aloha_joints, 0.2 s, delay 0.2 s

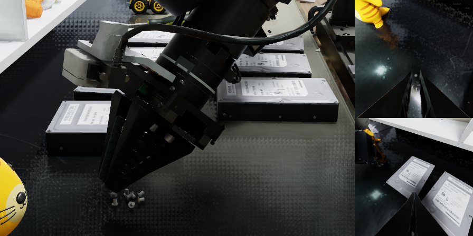R joints 67 113 59 14 25 18, 265 171 70, 66 47 -59, 58 -82 0, 0. L joints 22 85 27 8 -6 -9, 306 386 31, 56 33 -76, 53 -85 2, 13. Camera 209 866 270, 8 -93 -36, -100 -9 0
[0.378, 1.483, 0.479, 0.141, -0.107, -0.159, 0.15, 1.163, 1.970, 1.030, 0.248, 0.431, 0.322, 0.00]

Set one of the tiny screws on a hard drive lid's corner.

[0.360, 1.489, 0.479, 0.146, -0.156, -0.193, 0.14, 1.163, 1.970, 1.030, 0.248, 0.431, 0.322, 0.00]
